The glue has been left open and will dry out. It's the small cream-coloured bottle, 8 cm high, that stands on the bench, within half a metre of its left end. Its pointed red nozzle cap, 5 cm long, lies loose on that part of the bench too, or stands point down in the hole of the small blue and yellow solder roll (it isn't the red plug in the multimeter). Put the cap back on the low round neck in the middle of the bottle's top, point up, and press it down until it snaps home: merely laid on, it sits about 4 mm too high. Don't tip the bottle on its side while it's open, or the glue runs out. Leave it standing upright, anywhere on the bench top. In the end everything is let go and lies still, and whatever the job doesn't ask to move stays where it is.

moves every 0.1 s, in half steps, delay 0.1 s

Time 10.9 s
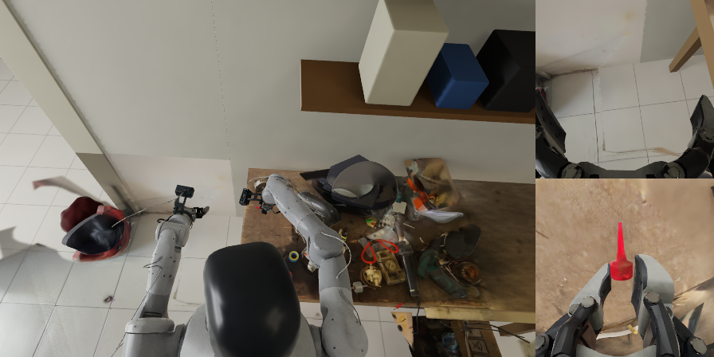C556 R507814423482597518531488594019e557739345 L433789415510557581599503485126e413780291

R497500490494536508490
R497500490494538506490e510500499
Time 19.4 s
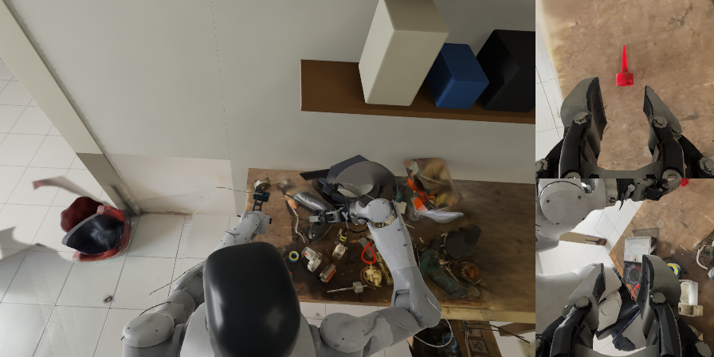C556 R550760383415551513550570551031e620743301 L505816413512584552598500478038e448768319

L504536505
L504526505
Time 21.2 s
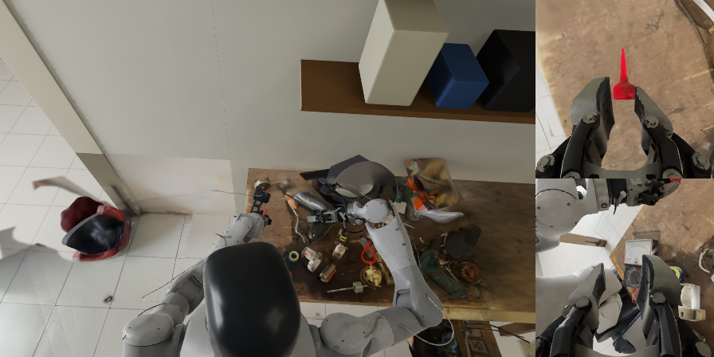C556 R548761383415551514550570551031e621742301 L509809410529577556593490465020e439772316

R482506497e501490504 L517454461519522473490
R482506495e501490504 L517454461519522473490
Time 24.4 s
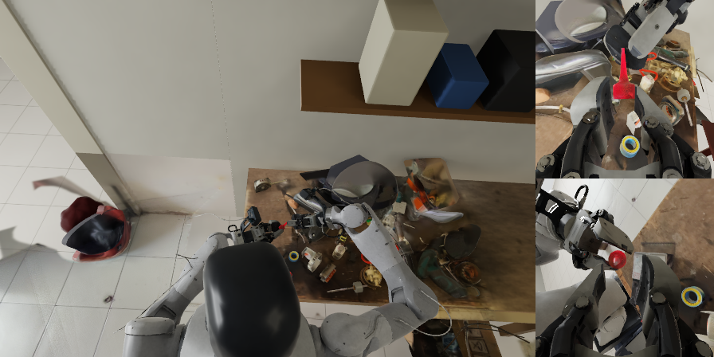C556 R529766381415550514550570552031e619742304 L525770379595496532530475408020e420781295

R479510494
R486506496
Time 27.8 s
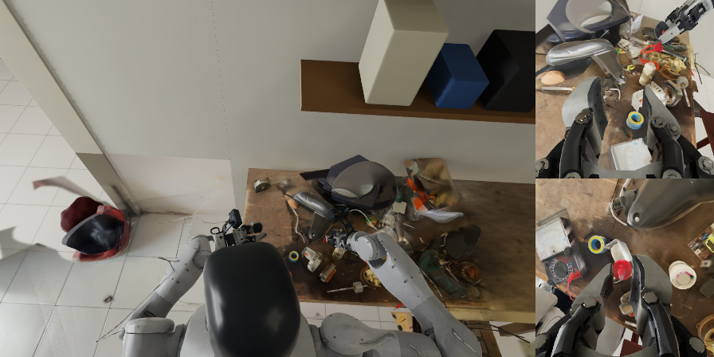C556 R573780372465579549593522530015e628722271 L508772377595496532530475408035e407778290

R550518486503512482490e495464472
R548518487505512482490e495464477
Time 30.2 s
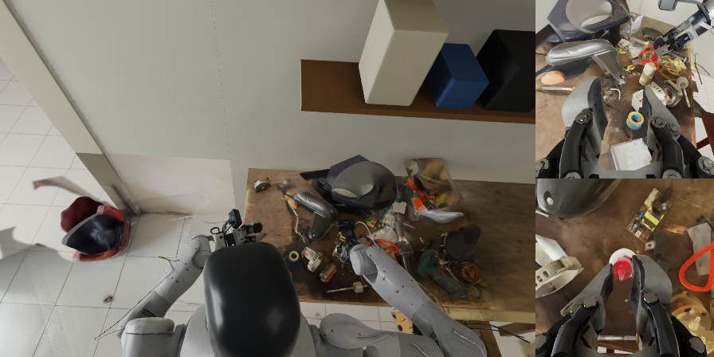C556 R587794372492581558599498516015e628719270 L508772377595496532530475408035e406777291

R500516500
R500516500
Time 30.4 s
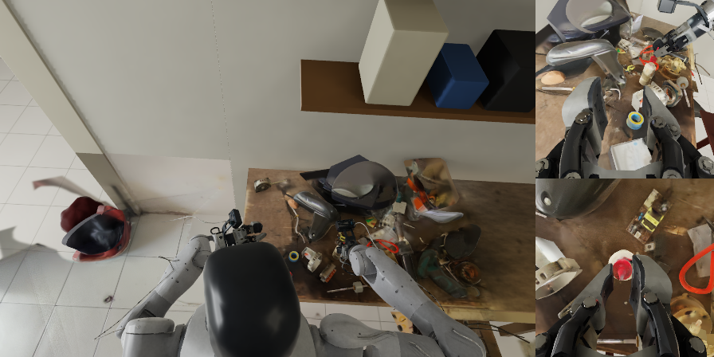C556 R587796372492581559599498517015e628719271 L508772377595496532530475408035e406777291

R503510501
R502510499
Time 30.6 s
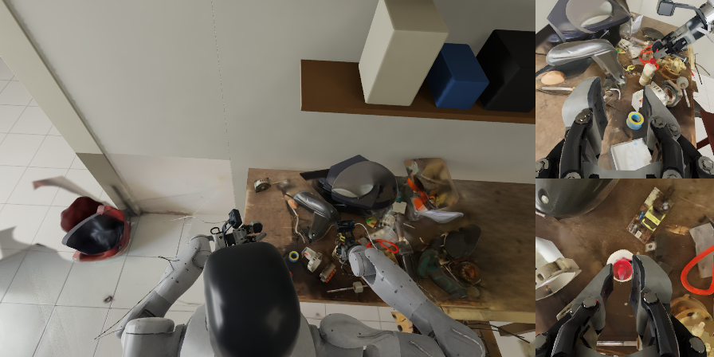C556 R587797372492581558599498516015e628719271 L508772377595496532530475408035e406777291

R501512497497500499500
R501510496
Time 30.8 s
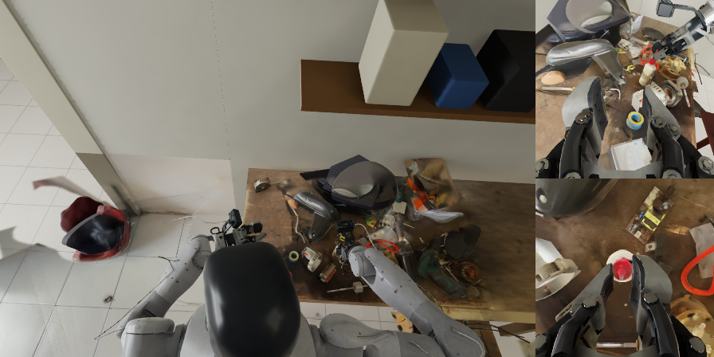C556 R587797373492581559599498517015e628720271 L508772377595496532530475408035e406777291

R501508496
R501508496
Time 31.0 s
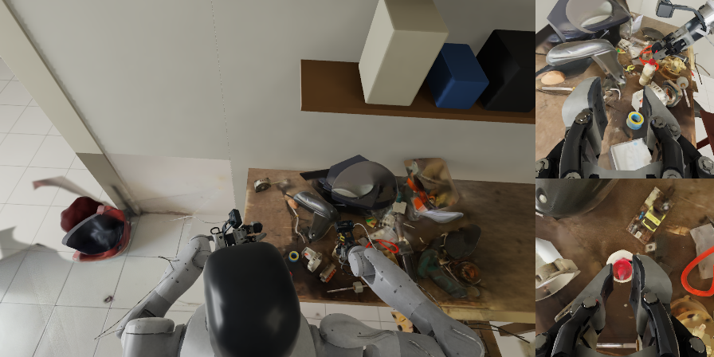C556 R587797373492581559599498517015e628720271 L508772377595496532530475408035e406777291

R501508496
R501508496
R501508496
R501508496
R503508495
R503508495
R503508495
R503508495
R501508496
R501508496
R503508495
R501514491494500502500
R500522487494500502500
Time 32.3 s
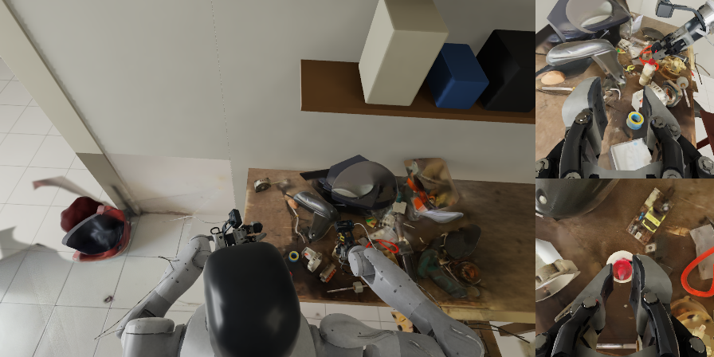C556 R587797373492581559599498517015e628720272 L508772377595496532530475408035e406777291

R502520487494502500500
R500518487494502500500
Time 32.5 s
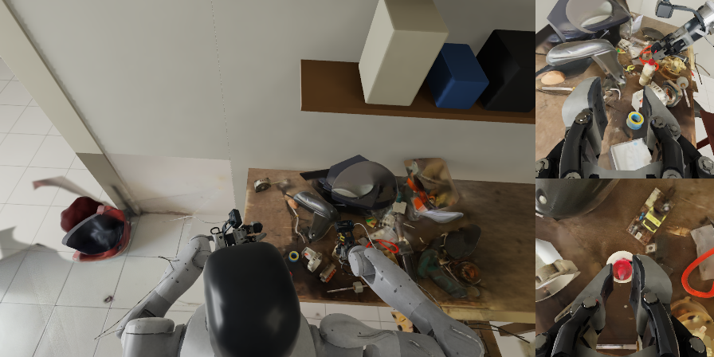C556 R587798373492581558599498517015e628720272 L508772377595496532530475408035e406777291

R501512491
R501512491
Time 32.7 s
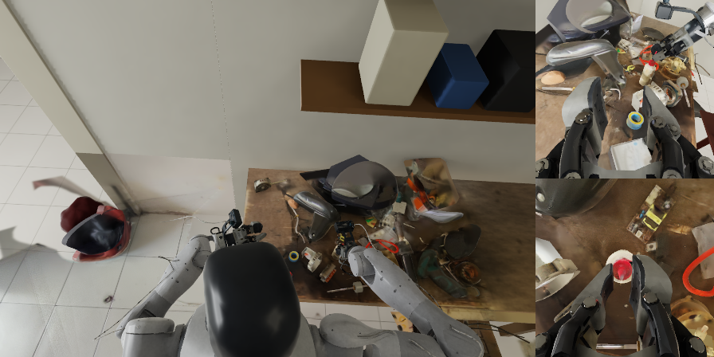C556 R587798373492581558599498516015e628720272 L508772377595496532530475408035e406777291

R501504496498500501500
R503494501500500500500
R503486501
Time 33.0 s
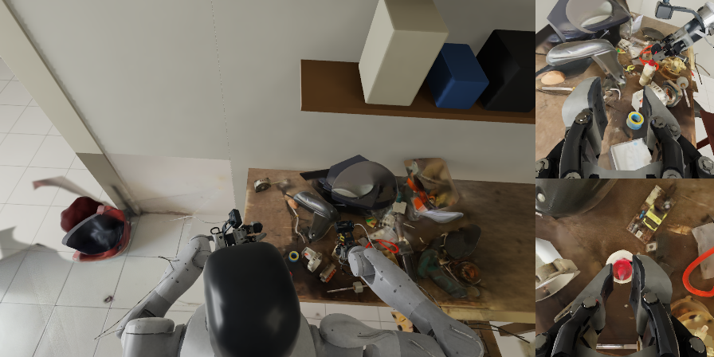C556 R587798373492581558599498517015e628720272 L508772377595496532530475408035e406777291

R502480499
R501474502
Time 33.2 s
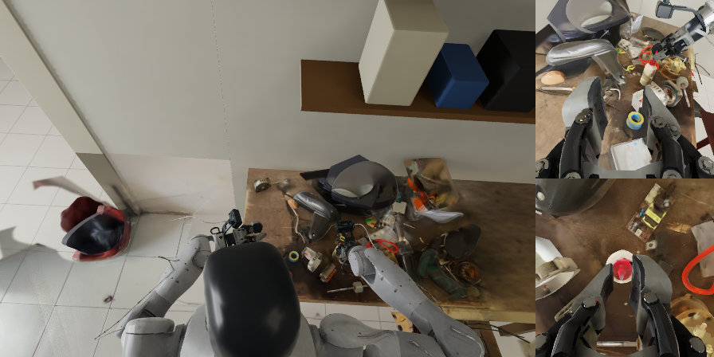C556 R587797372492581557599498516015e628720271 L508772377595496532530475408035e406777291

R501476502
R501484504
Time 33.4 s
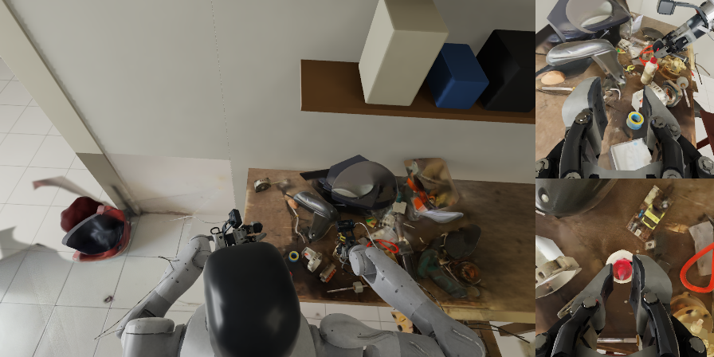C556 R587795372492581558599498516015e628719271 L508772377595496532530475408035e406777291

R499492504
R499496503
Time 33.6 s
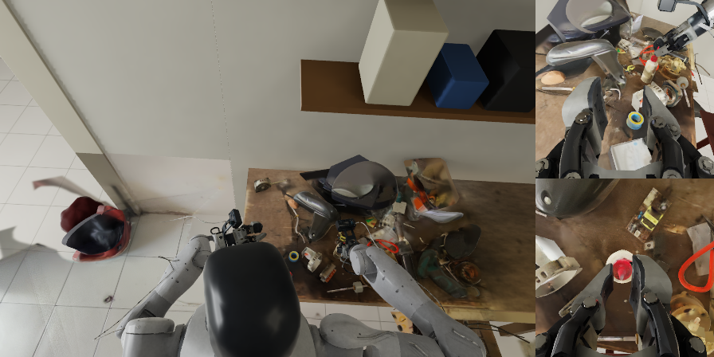C556 R588794372492581558599498516015e628719270 L508772377595496532530475408035e406777291

R499496503
R501496502
R501496502
hold
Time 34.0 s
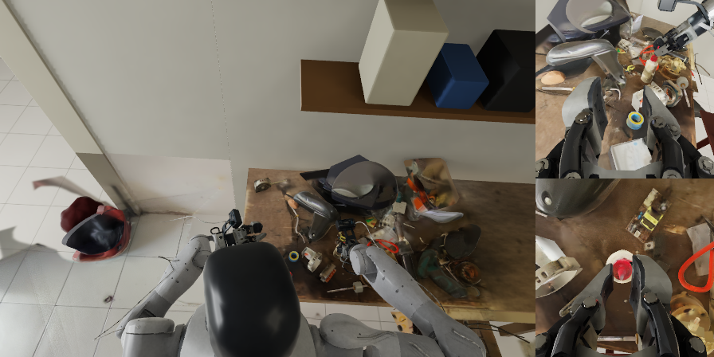C556 R587794372492581558599498516015e628719270 L508772377595496532530475408035e406777291

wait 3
R500514500
R500528500
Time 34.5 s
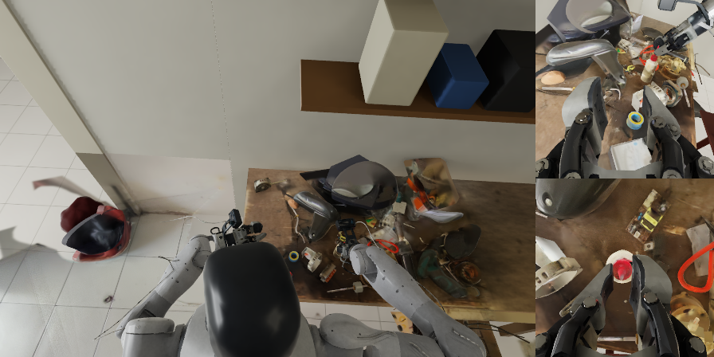C556 R587794373492581558599498517015e628719271 L508772377595496532530475408035e406777291

R499530498
R501522497
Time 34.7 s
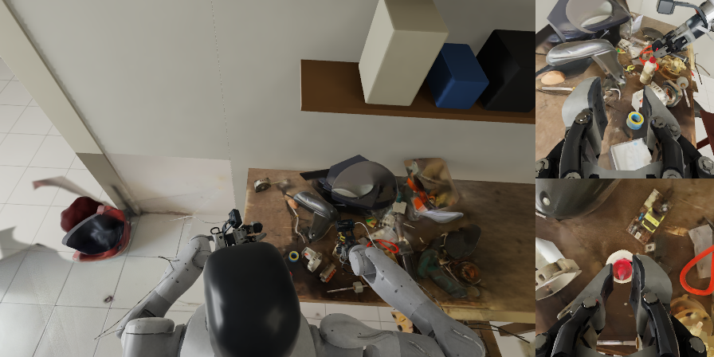C556 R587796373492581558599498517015e628720271 L508772377595496532530475408035e406777291

R502512499500500500526
R502506499500500500526
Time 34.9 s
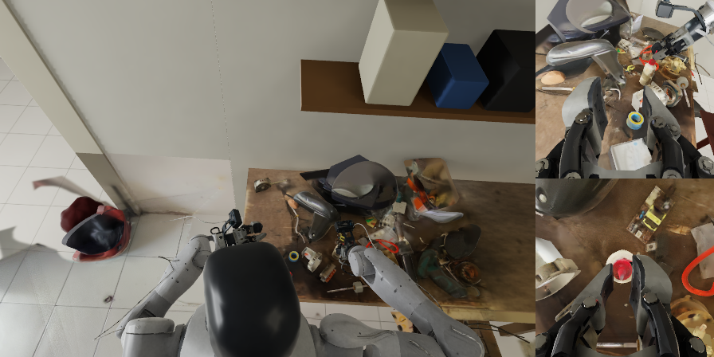C556 R587798373492581558599498517019e628720272 L508772377595496532530475408035e406777291

R502504499500500500518
R502504499
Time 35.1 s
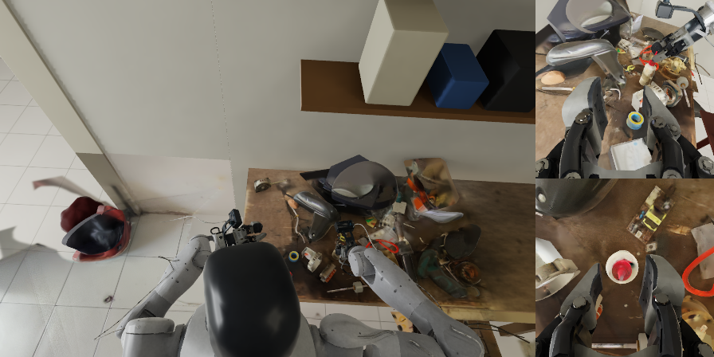C556 R587798373492581558599498517038e628720272 L508772377595496532530475408035e406777291

R502504499
hold
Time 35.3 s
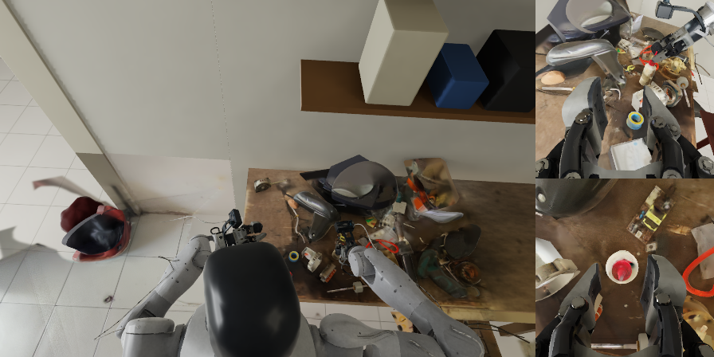C556 R587798373492581558599498517040e628720272 L508772377595496532530475408035e406777291

hold
R501478491
R501452483
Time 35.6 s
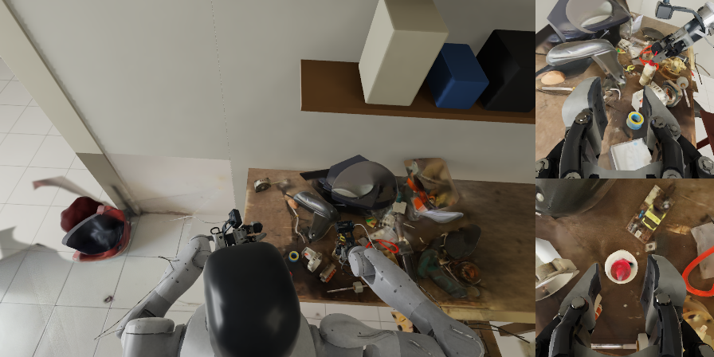C556 R588798372492581558599499516040e628719270 L508772377595496532530475408035e406777291

R503436482
R501436483
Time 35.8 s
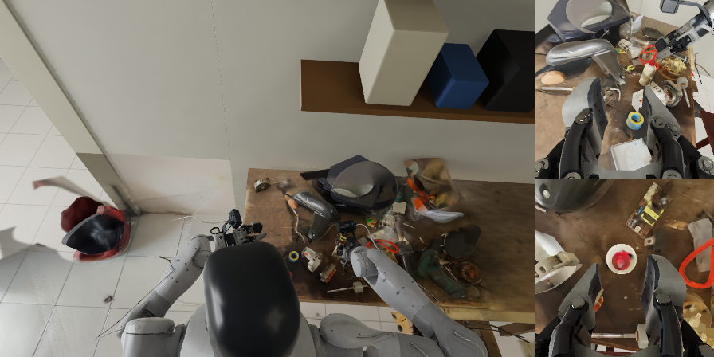C556 R588792370492581558599499516040e627716267 L508772377595496532530475408035e406777291

R501436483
R501436483
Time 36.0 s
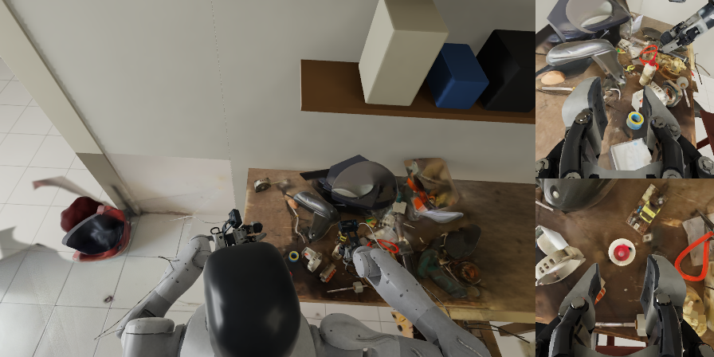C556 R588786367492581557599499516040e626713264 L508772377595496532530475408035e406777291

R501458491
R501482497
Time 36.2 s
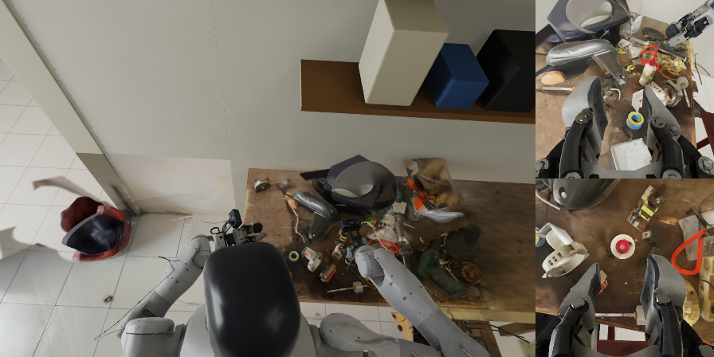C556 R589781366492581558599498516040e626712261 L508772377595496532530475408035e406777291

hold
hold
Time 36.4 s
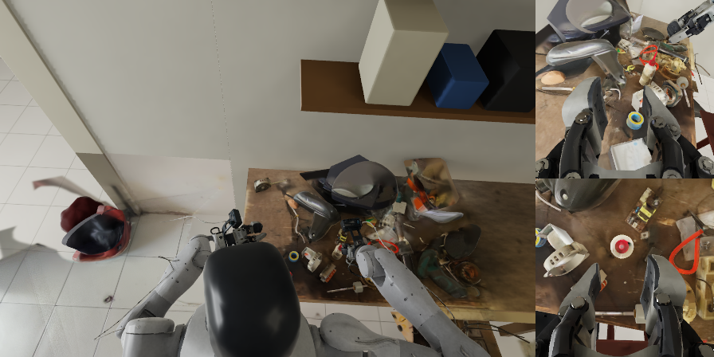C556 R589781366492581558599498516040e626711261 L508772377595496532530475408035e406777291

hold
hold
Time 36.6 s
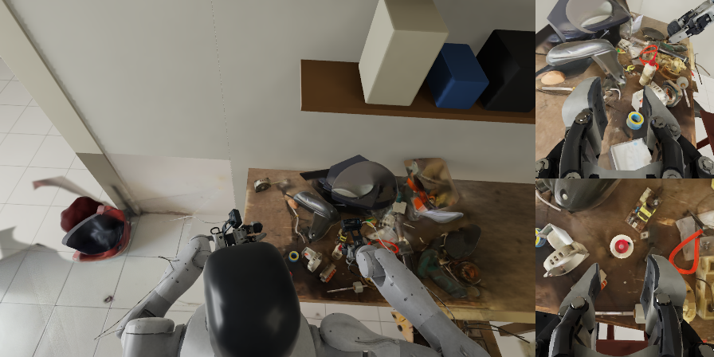C556 R588781366492581558599498517040e626711261 L508772377595496532530475408035e406777291

hold
hold
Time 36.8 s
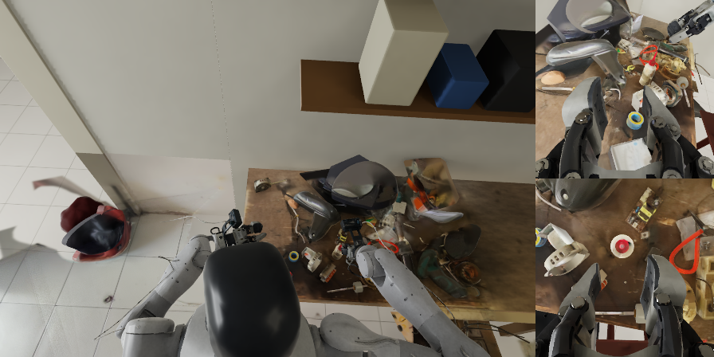C556 R588781366492581558599498517040e626711261 L508772377595496532530475408035e406777291

hold
hold
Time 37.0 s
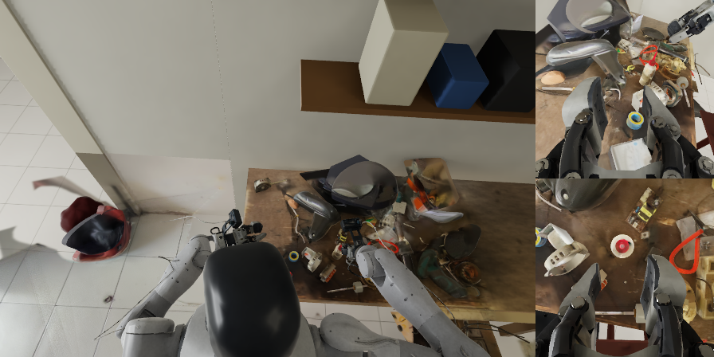C556 R588781366492581558599498517040e626711261 L508772377595496532530475408035e406777291

hold
hold
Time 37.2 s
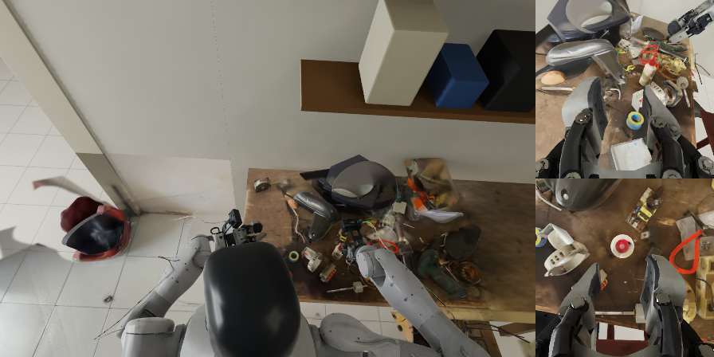C556 R588781366492581558599498517040e626711261 L508772377595496532530475408035e406777291

hold
hold
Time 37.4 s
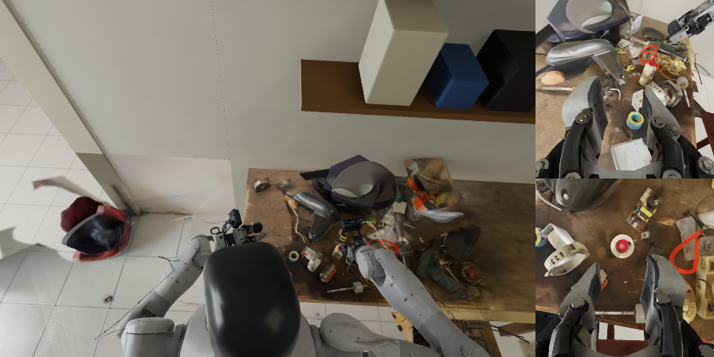C556 R588781366492581558599498517040e626711261 L508772377595496532530475408035e406777291

hold
hold
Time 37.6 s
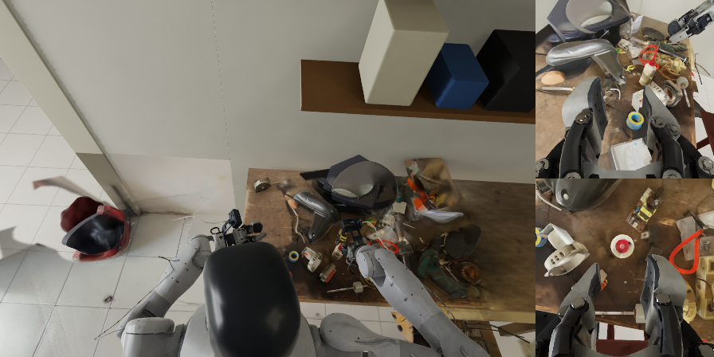C556 R588781366492581558599498517040e626711261 L508772377595496532530475408035e406777291

done
